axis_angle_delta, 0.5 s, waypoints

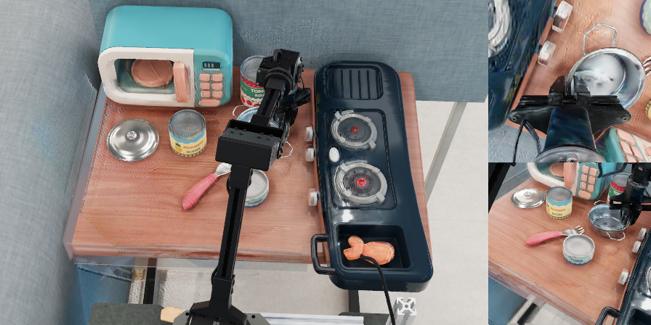R 437 -62 31, 2 0 -100, -55 83 -1, 9. Camera -374 -77 1102, 55 6 -83, 11 -99 0

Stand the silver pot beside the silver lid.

position: -0.2 -0.1 2.1; rotation: 0.23 0.88 0.42 1.0; gripper: 0.0
